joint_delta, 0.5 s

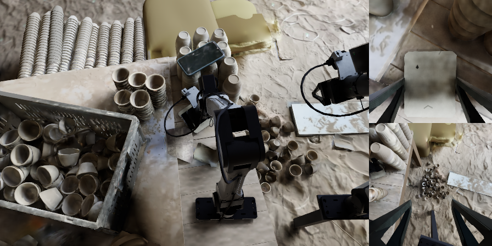R joints 24 78 83 -66 3 5, 300 -89 240, 48 15 -87, 31 -95 1, 77. L joints 8 100 52 -22 -13 -27, 349 299 6, 31 27 -91, 61 -79 -2, 93. Camera -140 333 914, 45 1 -89, -1 -100 -2

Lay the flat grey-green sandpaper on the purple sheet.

R500500500500500500501 L593340454431589693496
